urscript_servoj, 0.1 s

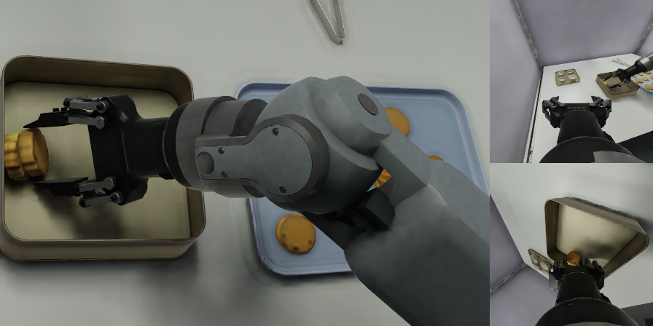R joints -46 72 -21 96 143 23 55, 437 111 30, 28 57 -77, -88 -17 -45, 50. L joints 129 -72 -75 -135 -27 30 30, 299 362 173, 79 -17 -59, -23 -97 -3, 102. Camera 152 197 702, 35 -37 -86, -14 -93 34
servoj([-0.7980, 1.2618, -0.3618, 1.6837, 2.5035, 0.3955, 0.9556]) # right
rq_move(129) # right
servoj([2.2525, -1.2639, -1.3105, -2.3582, -0.4736, 0.5253, 0.5208]) # left
rq_move(0) # left

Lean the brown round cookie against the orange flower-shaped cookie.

servoj([-0.7936, 1.2599, -0.3614, 1.6851, 2.5054, 0.3953, 0.9572]) # right
rq_move(114) # right
